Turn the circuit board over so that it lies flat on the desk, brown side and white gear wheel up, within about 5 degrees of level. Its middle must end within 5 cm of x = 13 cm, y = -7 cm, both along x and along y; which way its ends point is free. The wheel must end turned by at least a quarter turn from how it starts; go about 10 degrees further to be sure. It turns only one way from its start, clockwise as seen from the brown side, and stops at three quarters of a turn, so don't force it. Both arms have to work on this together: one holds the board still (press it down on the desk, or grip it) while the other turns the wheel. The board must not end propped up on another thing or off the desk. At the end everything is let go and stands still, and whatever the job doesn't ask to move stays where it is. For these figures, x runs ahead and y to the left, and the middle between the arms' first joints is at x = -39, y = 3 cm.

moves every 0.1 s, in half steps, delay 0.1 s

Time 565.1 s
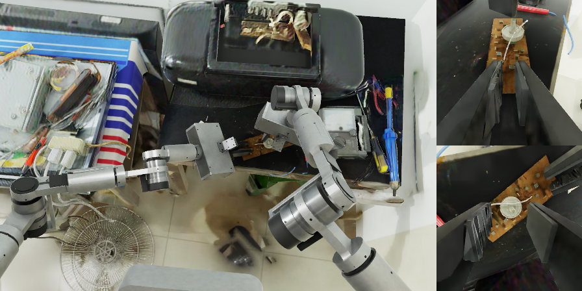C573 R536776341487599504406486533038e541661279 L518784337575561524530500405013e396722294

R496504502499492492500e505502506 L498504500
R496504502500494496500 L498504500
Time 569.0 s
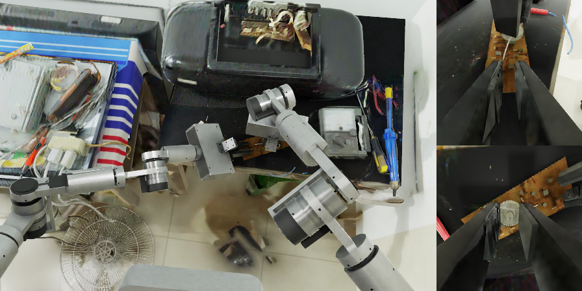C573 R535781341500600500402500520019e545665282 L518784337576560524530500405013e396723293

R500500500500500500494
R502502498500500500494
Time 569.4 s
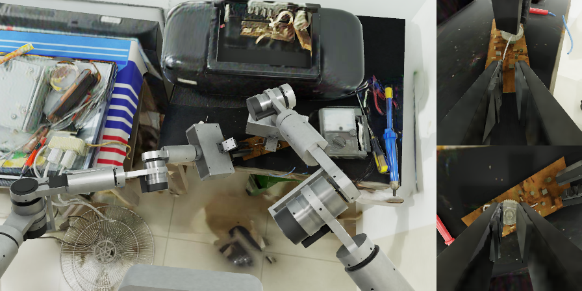C573 R535780341500600500402500521014e545665282 L518784337576560524530500405013e396723293

R500500500500500500495
R500500500500500500495
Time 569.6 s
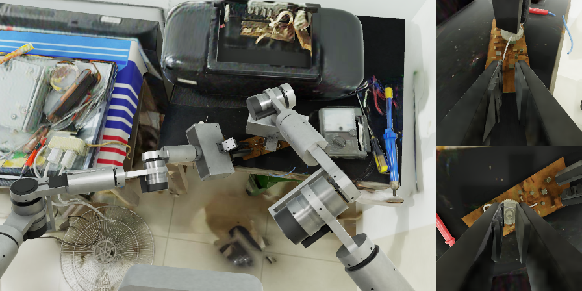C573 R535780341500600500402500520012e545665282 L518784337576560524530500405013e396723293

R500502500500500500495
R500502498500532500507
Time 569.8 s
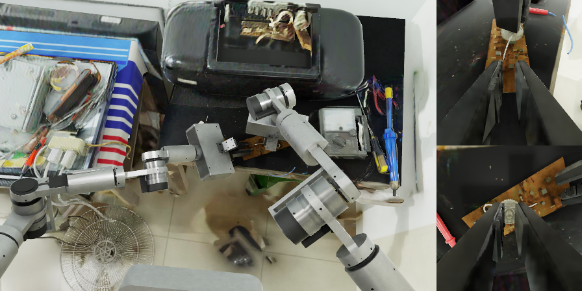C573 R535780341500600500402500520011e545665282 L518784337576560524530500405013e396723293

R500502498500562500500
R502502500500582500500
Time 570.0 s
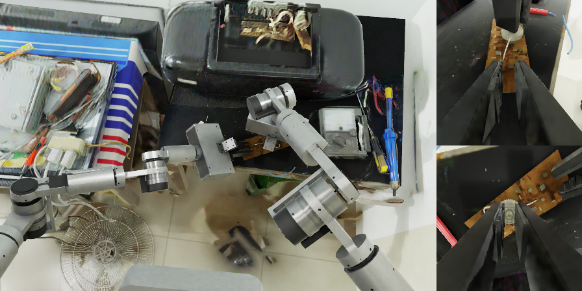C573 R534780341500600500407500538011e544665282 L518784337576560524530500405013e396723293

R502502500500600500500
R500502500500602500500
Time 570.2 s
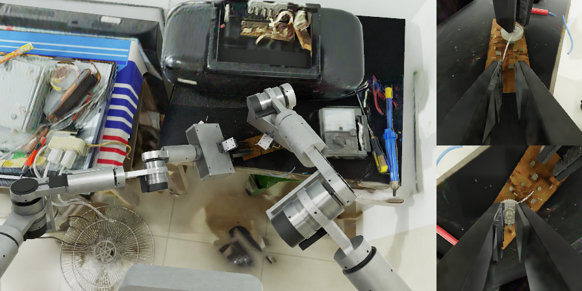C573 R534780341500600500427500568011e543666281 L518784337576560524530500405013e396723293

R500502500500602498500
R502502498500602498500
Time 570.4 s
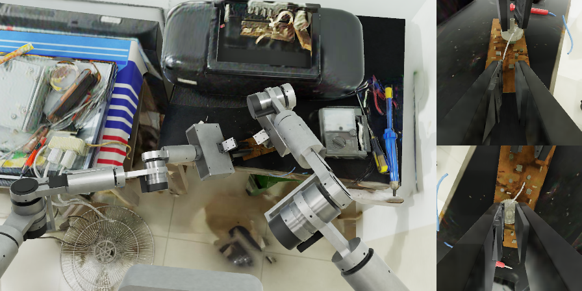C573 R534780341500600500460500592011e542667280 L518784337576560524530500405013e396723293

R502502500500600500500e498500498
R502502500500602500500e500500500
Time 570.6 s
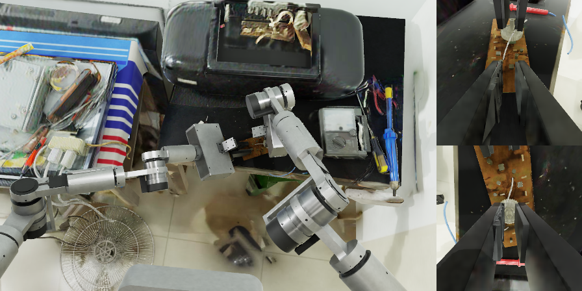C573 R534780341500600500500500600011e541668280 L518784337576560524530500405013e396723293

R500500498500602500500
R500502500500584500500
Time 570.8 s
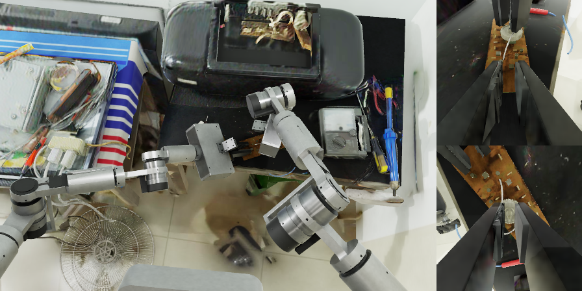C573 R534780341500600500540500592011e541668280 L518784337576560524530500405013e396723293

R500502500500568500500
R502502498500536500500
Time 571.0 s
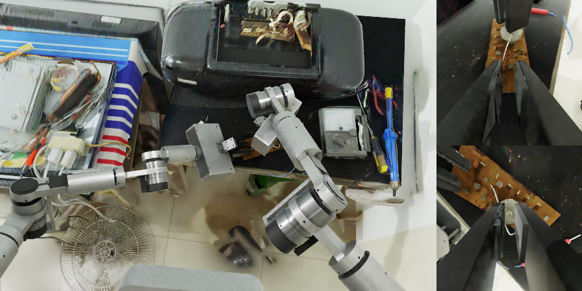C573 R534780341500600500566500575011e540669279 L518784337576560524530500405013e396723293

hold
hold
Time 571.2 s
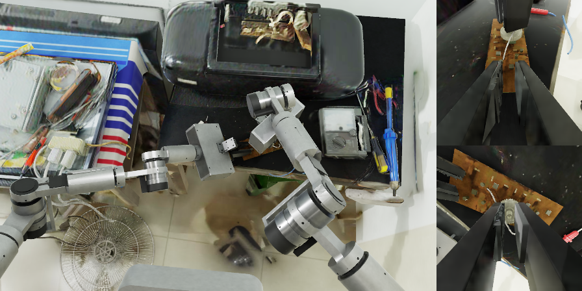C573 R534780341499600500573500568011e540669279 L518784337576560524530500405013e396723293

L498504498
hold
hold
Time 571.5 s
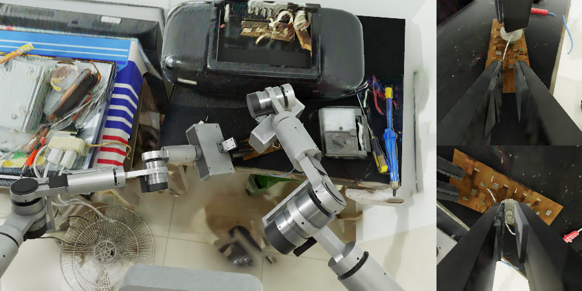C573 R534780341499600500573500568011e540669279 L518784337576560524530500405013e396723293

R500502500500500500524
R500502500500500500524
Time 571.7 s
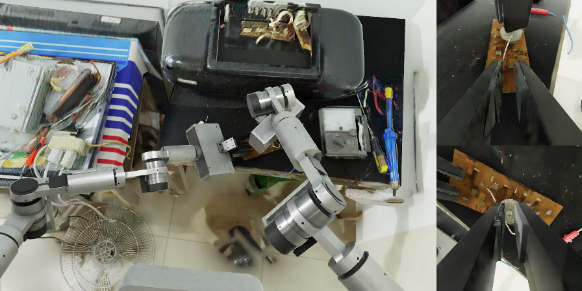C573 R534780341499600500573500568020e540669279 L518784337576560524530500405013e396723293

R500500498500500500505
hold
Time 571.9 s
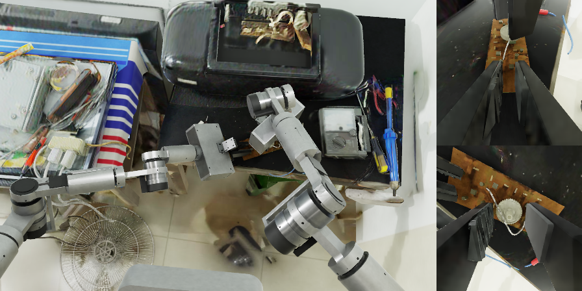C573 R534781341499600500573500568034e540670279 L518784337576560524530500405013e396723293

hold
hold
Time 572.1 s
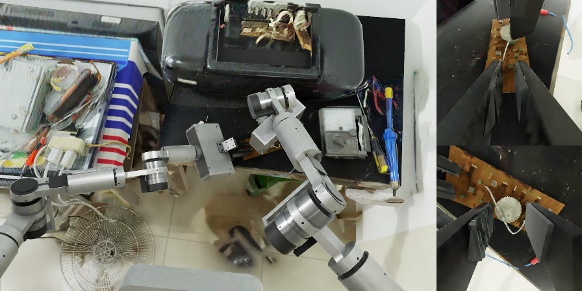C573 R535781340500600500573500568034e540669279 L518784337576560524530500405013e396723293

R500498500 L502494500
R500494500 L504486502
R500494502 L504488502
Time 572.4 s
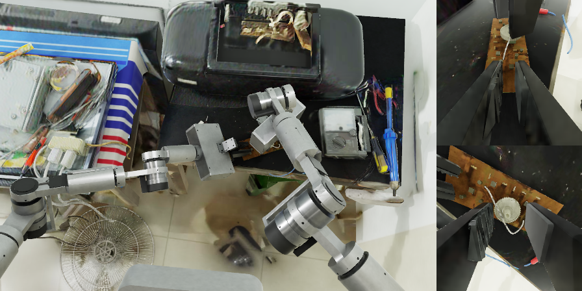C573 R535780341500600500573500568034e540669279 L518784337575561524530500405013e396723294

R500486502 L502482502
R500476500 L498476500
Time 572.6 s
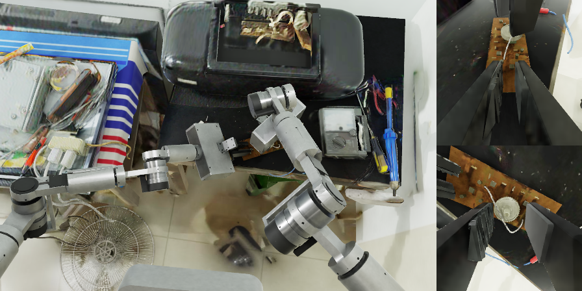C573 R535780341500600500573500568034e540669279 L518784337575562524530500405013e396722294

R500472500 L496474500
R500474500 L496474500
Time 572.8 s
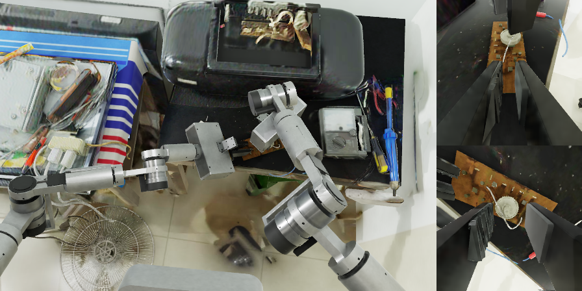C573 R535777341499600500573500568034e539667278 L518781337575562523530500405013e395722295

R500474500 L496474498
R498472502 L494474499
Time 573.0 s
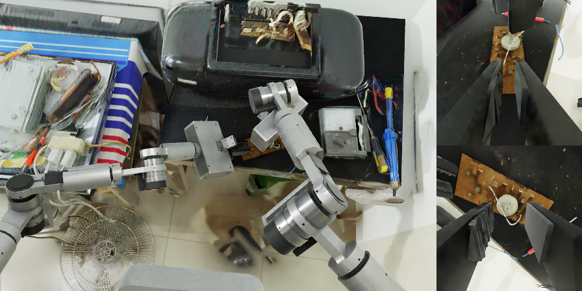C573 R535774341499600500573500568034e539664278 L517779337575562523530500405013e394721295

R498484502 L496484500
R500496502 L500496500
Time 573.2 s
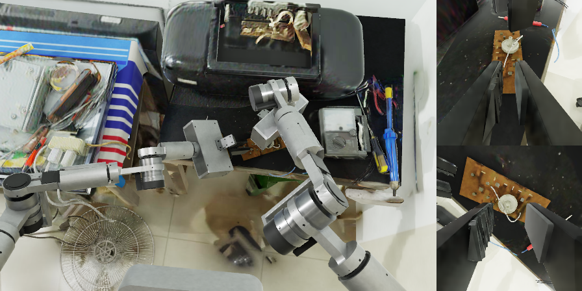C573 R535772341499600500573500568034e539663277 L517776337575562523530500405013e393720296

L500500500
hold
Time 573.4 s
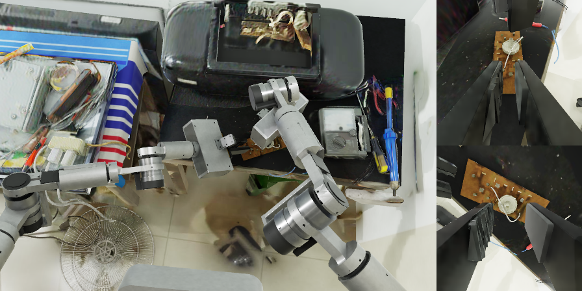C573 R534771341499600500573500568034e539663277 L517776337575562523530500405013e393720296

hold
hold
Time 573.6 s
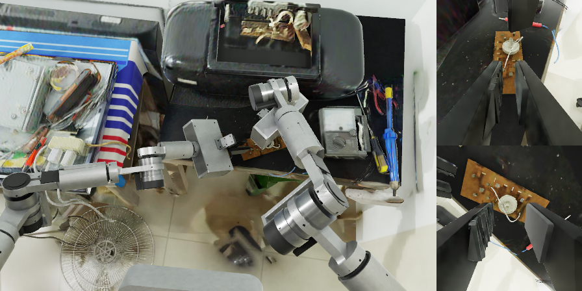C573 R534771341499600500573500568034e539663277 L517776337575562523530500405013e393720296

hold
hold
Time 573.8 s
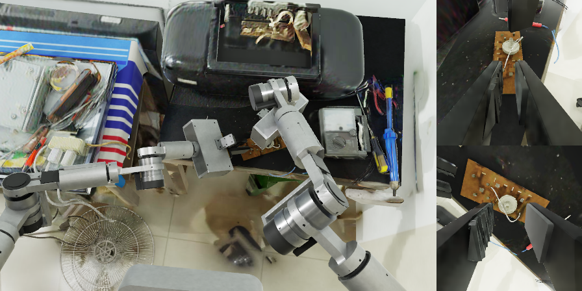C573 R534771341499600500573500568034e539663277 L517776337575562523530500405013e393720296

hold
hold
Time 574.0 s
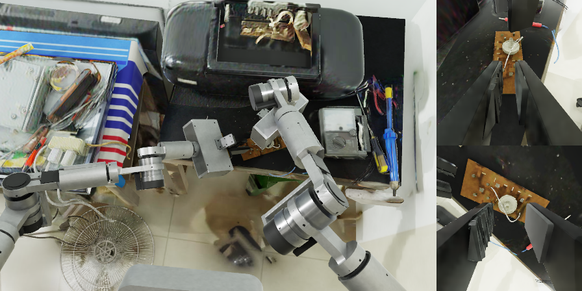C573 R534771341499600500573500568034e539663277 L517776337575562523530500405013e393720296

hold
hold
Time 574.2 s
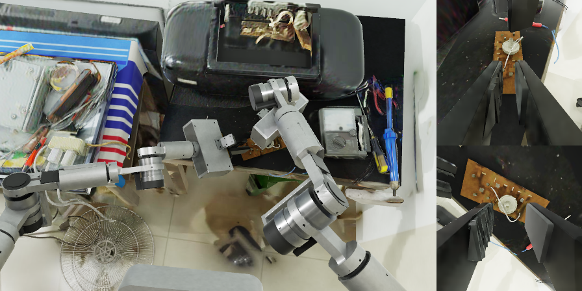C573 R534771341499600500573500568034e539663277 L517776337575562523530500405013e393720296

hold
hold
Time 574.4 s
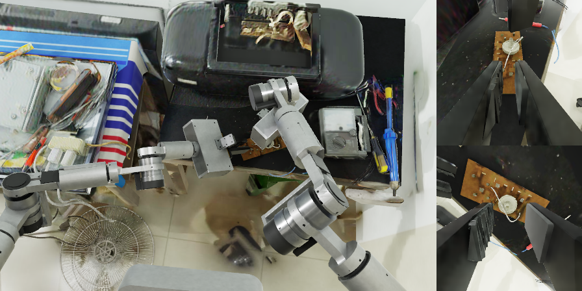C573 R534771341499600500573500568034e539663277 L517776337575562523530500405013e393720296

done
